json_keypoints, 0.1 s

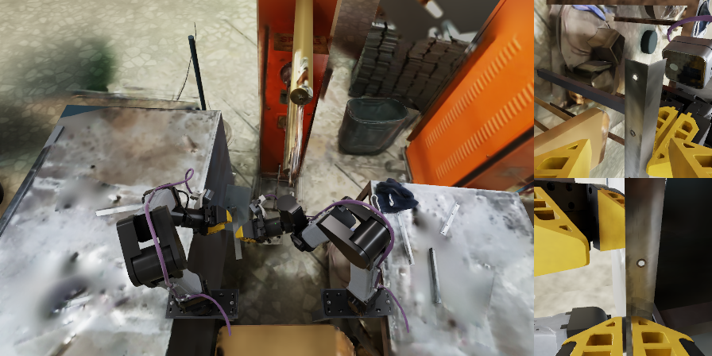R 185 123 90, -16 97 -20, 1 -20 -98, 1. L 226 172 90, 8 -83 -55, 12 -54 83, 45. Camera -81 46 921, 49 -1 -87, 0 -100 1
{"right": {"points": [204.3, 7.3, 113.2, 185.1, 125.5, 100.0, 185.4, 121.2, 79.0]}, "left": {"points": [215.7, 271.8, 155.8, 229.5, 154.4, 117.3, 221.7, 189.5, 62.8]}}

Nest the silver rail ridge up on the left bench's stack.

{"right": {"points": [204.3, 7.3, 113.2, 185.2, 125.3, 99.3, 185.4, 121.4, 79.7]}, "left": {"points": [212.6, 244.1, 146.7, 232.1, 126.9, 110.0, 226.1, 161.4, 54.8]}}
